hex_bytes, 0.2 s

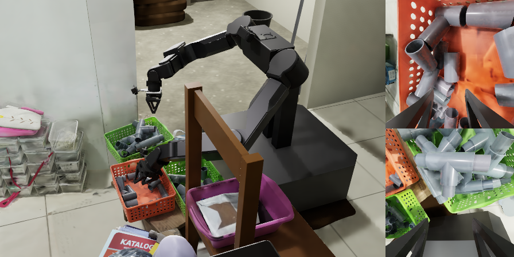R -181 1059 1709, -2 96 -26, 0 26 96, 59. L -225 1205 1364, -61 78 -12, 66 59 47, 42. Camera 1279, 0 56 83, 100 0 0

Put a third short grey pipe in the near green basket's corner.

80080080080080080065D7F07EF8078047F57F88E2
